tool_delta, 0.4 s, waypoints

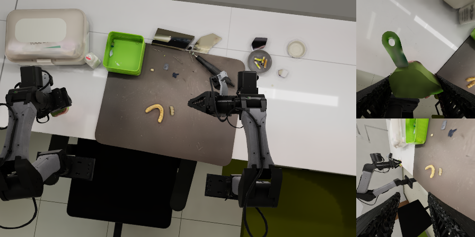R 51 1154 200, -88 47 8, 47 88 -3, 53. L -419 1248 217, 12 99 9, 92 -14 36, 77. Camera 1337, 0 99 13, 100 0 0

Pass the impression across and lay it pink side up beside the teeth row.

R511493519514499505501 L474562480464493514459
